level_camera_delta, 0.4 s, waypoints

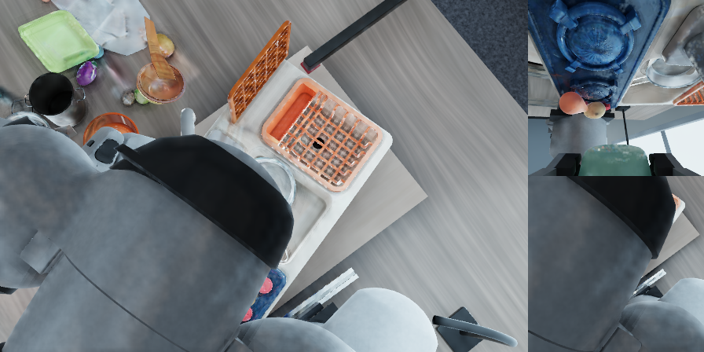R -130 904 92, 80 50 -32, 42 -11 90, 48. Camera 1122, 0 98 18, 100 0 0

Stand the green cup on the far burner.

R486554503486498485495
